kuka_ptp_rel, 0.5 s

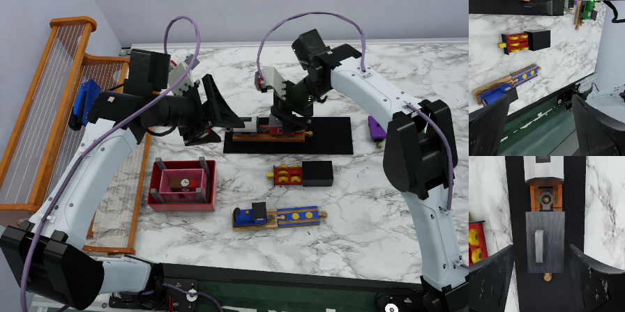R joints 29 133 120 -55 -32 -54, 421 9 79, -1 63 -78, 100 -1 -2, 62. L joints -14 76 75 -49 31 -36, 285 127 243, 42 -63 -65, 2 -71 70, 70. Camera -128 5 865, 49 14 -86, 8 -99 -12

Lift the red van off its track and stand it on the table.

R: PTP_REL {A1 0.35, A2 0.28, A3 -3.42, A4 4.56, A5 -0.33, A6 0.54}
R: GRIP(62.4)
L: GRIP(70.4)
